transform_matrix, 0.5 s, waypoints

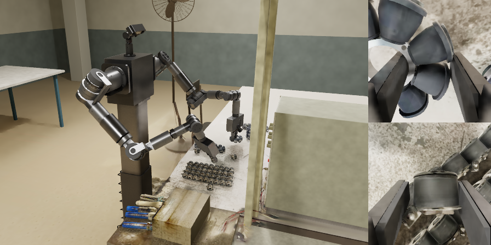R 538 -81 58, 31 38 -87, 77 -63 0, 32. L 578 289 40, -1 0 -100, -29 -96 0, 29. Camera 940 -1680 874, -32 88 -34, 94 34 0
right matrix: 0.550 0.774 0.314 0.538 0.673 -0.633 0.382 -0.081 0.494 0.001 -0.869 0.058; gripper: 0.032
left matrix: 0.957 -0.290 -0.007 0.578 -0.290 -0.957 0.002 0.289 -0.007 0.000 -1.000 0.040; gripper: 0.029

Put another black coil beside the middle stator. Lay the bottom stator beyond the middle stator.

right matrix: 0.650 0.664 0.370 0.501 0.575 -0.748 0.331 0.071 0.497 -0.003 -0.868 0.054; gripper: 0.012
left matrix: 0.991 0.134 -0.006 0.615 0.134 -0.991 -0.003 0.188 -0.006 0.002 -1.000 0.034; gripper: 0.018
